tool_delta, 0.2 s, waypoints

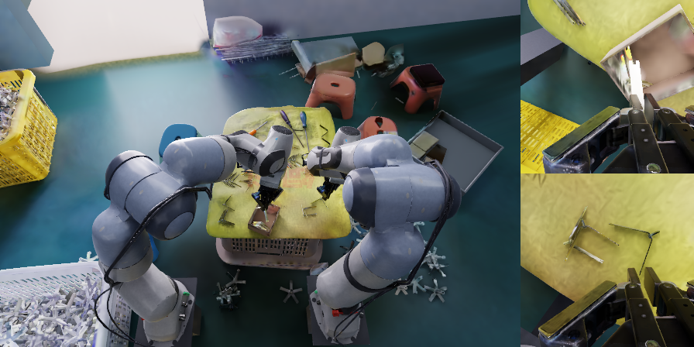R 271 1110 571, -8 97 -21, 79 19 58, 13. L 15 1053 496, -16 93 -34, 83 32 47, 10. Camera 1188, 0 85 52, 100 0 0

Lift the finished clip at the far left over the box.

R487509520491508530501 L510518517502496502490
